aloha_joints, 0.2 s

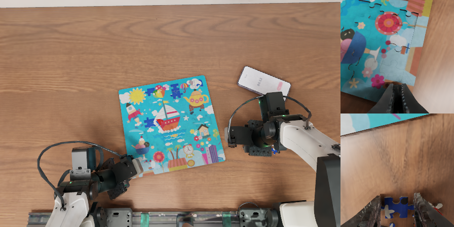R joints 6 90 36 -30 -11 -82, 231 -197 16, 7 19 -98, 100 -5 6, 34. L joints 2 55 4 -21 38 61, 138 157 20, 28 -60 -75, -90 -43 1, 0. Camera 27 30 890, 33 1 -95, 0 -100 -2
[0.039, 0.956, 0.076, -0.374, 0.668, 1.063, 0.00, 0.101, 1.579, 0.629, -0.532, -0.190, -1.432, 0.36]

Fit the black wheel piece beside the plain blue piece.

[0.039, 0.964, 0.060, -0.402, 0.626, 1.069, 0.00, 0.104, 1.590, 0.631, -0.533, -0.184, -1.429, 0.37]
